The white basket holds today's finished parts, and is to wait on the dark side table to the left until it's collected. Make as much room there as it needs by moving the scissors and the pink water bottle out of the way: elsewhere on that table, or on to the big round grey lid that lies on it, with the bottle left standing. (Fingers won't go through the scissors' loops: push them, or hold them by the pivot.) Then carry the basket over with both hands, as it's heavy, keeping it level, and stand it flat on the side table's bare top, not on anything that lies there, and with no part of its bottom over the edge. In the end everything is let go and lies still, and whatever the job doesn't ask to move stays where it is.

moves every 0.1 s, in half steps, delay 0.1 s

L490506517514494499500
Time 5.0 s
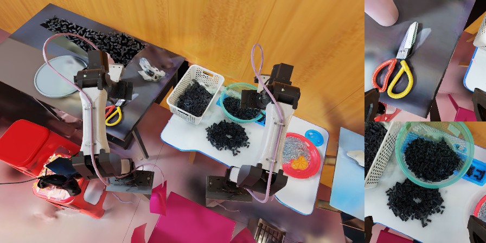C563 R574669358503589546600501492090 L438671371505589545599500490090

L477512534530488497500
L467514548542484498500
L464500558552482497500
L465486570560482498500
L465484576564482498500
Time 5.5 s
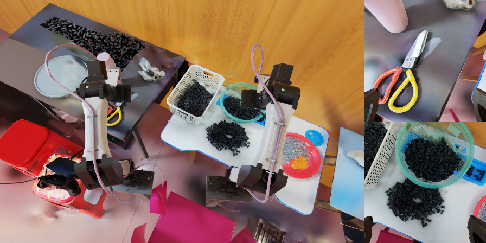C563 R574669358503589546600501492090 L433678375500582557600501498090

L463482576564482500500
L462476578564482502500
L460470578567482503500
L457466577569480505500
L465458556555484507500
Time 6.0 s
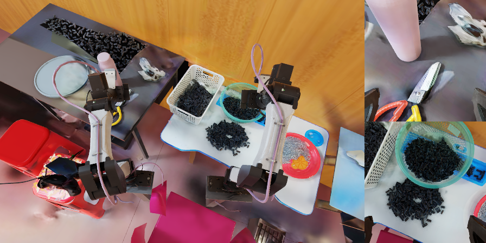C563 R574669358503589546600501492090 L427684385494562578600500508090

L467450552553484507500
L465448548551484509500
L466464544547484507500
L473472533535488505500
L475470529531490505500
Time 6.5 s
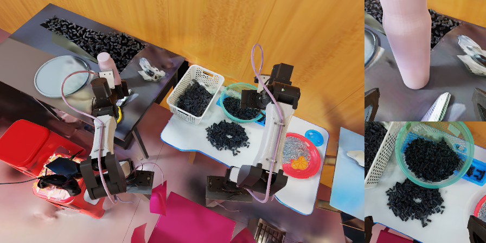C563 R574669358503589546600501492090 L423684393486542590599500515090

L476466525531490505500
L476476523529490505500
L476484521524490504500
L478482520524490504500
L478480518524490504500
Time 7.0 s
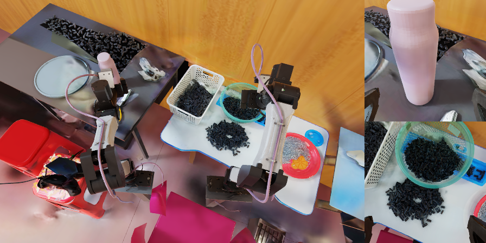C563 R574669358503589546600501492090 L421683397482530594598501519090

L479478514522490504500
L483480510516492502500
L486478505512494503500
L490482503510496501500
L492486503508496501500
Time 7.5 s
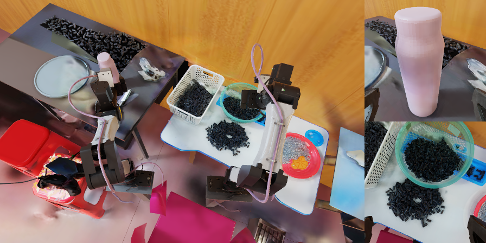C563 R574669358503589546600501492090 L419682399479523595598501522090

L492490501506496499500
L492494501504496500500
L492494501
L492496501
L492494501
L492494501
L492494501
L492494501
L494494501
L494494501
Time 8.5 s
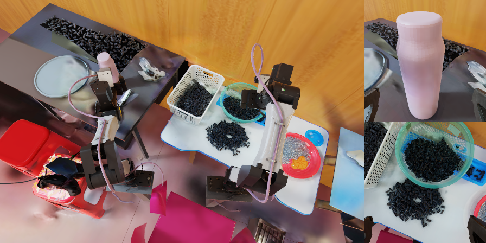C563 R574669358503589546600501492090 L419681399478522595598501522090

L494496501
L496496500
L496496500
L496496500
L496496500
L496496500
L496498500
L496498500
hold
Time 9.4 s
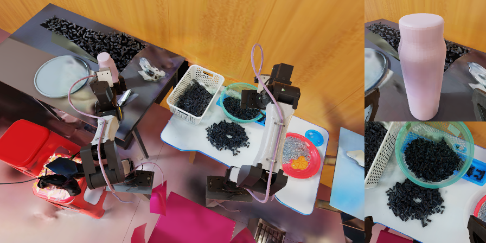C563 R574669358503589546600501492090 L418681399478521595597500523090

hold
hold
L491504527
L485508554
L479508572
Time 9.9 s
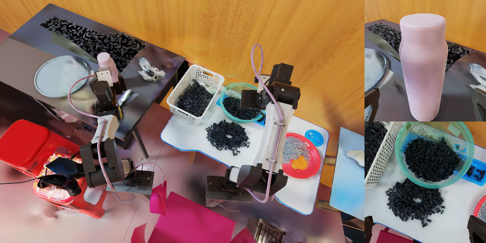C563 R574669358503589546600501492090 L417682401477522595597500523090

L481486572506500501500
L482468562512500503500
L489464545512500503500
L490470539510500503500
L491474535508502503500
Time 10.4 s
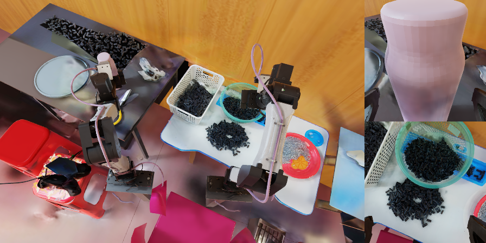C563 R574669358503589546600501492090 L414686412477524594597500524090

L491478533506500501500
L493478529506502501500
L497478526506502501500
L497480526506502501500
L497482526
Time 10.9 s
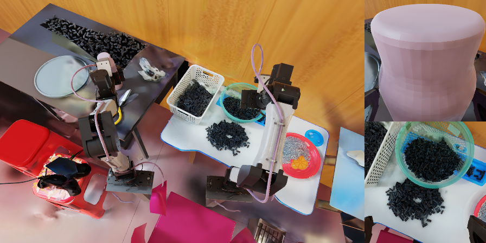C563 R574669358503589546600501492090 L412686417476522595597500524090

L496482524
L500480518
L499478514
L501478512
L501478510
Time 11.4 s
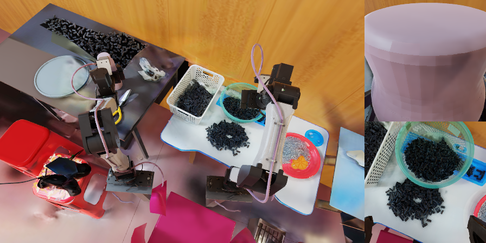C563 R574669358503589546600501492090 L412687419476522595597500524090

L501478510
L501480510
L501480510
L503480510
L501480510
L501480510
L503480510
L503480510
L501480510
L501480510
L501480510
L503480510
L501480510
L501482508
L503488506
L503490506
L503490506
L503490506
L503490506
L503490506
L503490506
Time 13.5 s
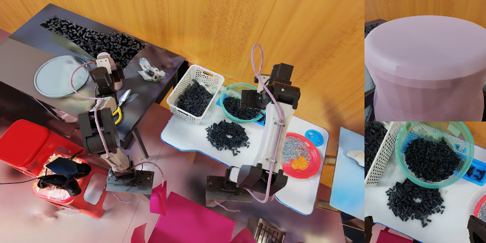C563 R574669358503589546600501492090 L411685420476521595597500524090

L502494504
hold
hold
hold
L502502502498500500460
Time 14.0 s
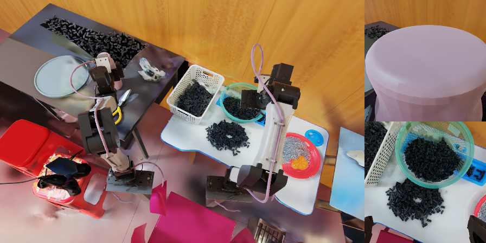C563 R574669358503589546600501492090 L411684420476520595597500524090

L502502500498500500460
L502502500498500500460
L502502500498500500460
L502502500498500500460
hold
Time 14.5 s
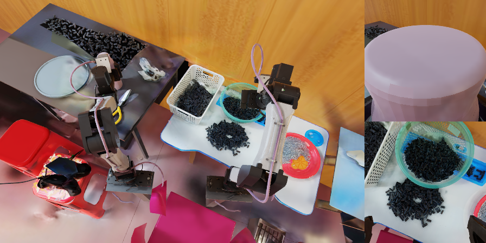C563 R574669358503589546600501492090 L412684420477520595597500524071

L502466502508500503490
L500430504519500504490
L500388502523500506490
L500346502527500507490
L502350500527500507490
L475332494531496509490
L477354490531496509490
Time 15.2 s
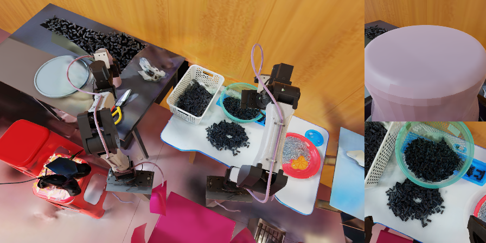C563 R574669358503589546600501492090 L411678422477522595597500524071

L453354489527492509490
L435374489525488510490
L419384492525486510490
L417398494527486511490
L418420500523488510490
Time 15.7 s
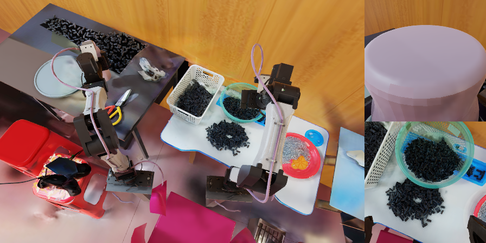C563 R574669358503589546600501492090 L398667421468519593595500532071

L420434504521490510490
L422432506521492510490
L420422506523490514490
L418412506524490516490
L422410506526490515490
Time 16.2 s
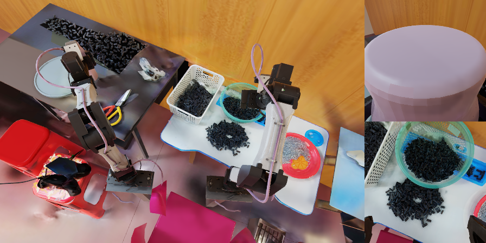C563 R574669358503589546600501492090 L380670422459521589591499542071

L422410504524490516490
L420414502524488516490
L422416504522490516490
L418416504522488516490
L416418502520488516490
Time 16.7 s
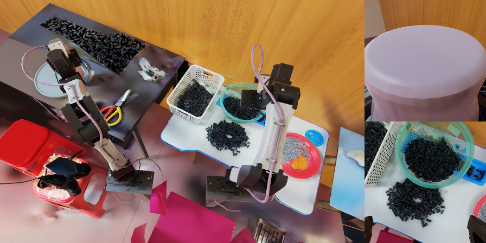C563 R574669358503589546600501492090 L363669423451520585586499550071

L420416502520488518490
L418416500520488518490
L416416500520486518490
L416416500520486518490
L413416499520484518490
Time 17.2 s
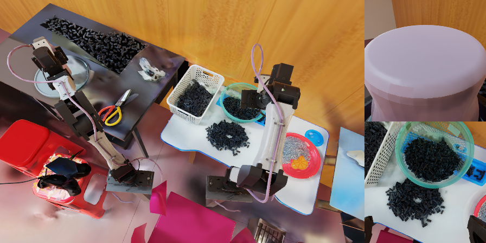C563 R574669358503589546600501492090 L346669424444519580582499558071

L413418497518484516490
L415416495518484516490
L417432492518484516490
L419446492516484517490
L429456495516486515490
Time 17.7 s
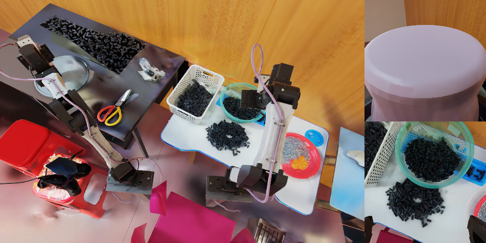C563 R574669358503589546600501492090 L328670425436518575576500565071

L453478497511490513490
L477488494511494511490
L494484497511496511490
L498476498513498513490
L496470498513498513490
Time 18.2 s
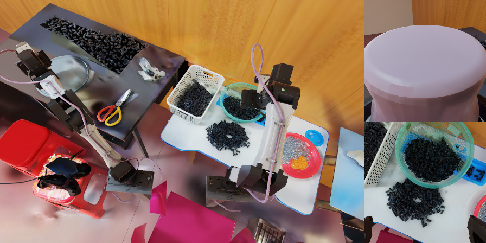C563 R574669358503589546600501492090 L321681425434524571573500568071

L496472498511498513490
L496480498509498509490
L496488498507498507490
L496494498505498506490
L496500498504498504490
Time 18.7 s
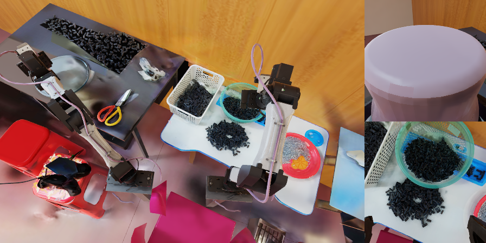C563 R574669358503589546600501492090 L321681425434522571573500568071

L496504498502498504490
L496510498500498502490
L496516498
L496516498
L496514498
L496514498
L496514498
L496514498
L496514498
L498514498
L498514498
L498514498
L498514498
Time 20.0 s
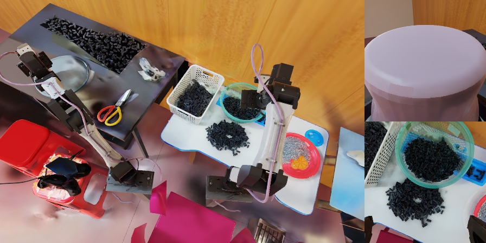C563 R574669358503589546600501492090 L321681425433520571573500568071

L500514498
L500514498
L500514498
L500514498
L500514498
L500514498
L500514498
L500514498
L500514498
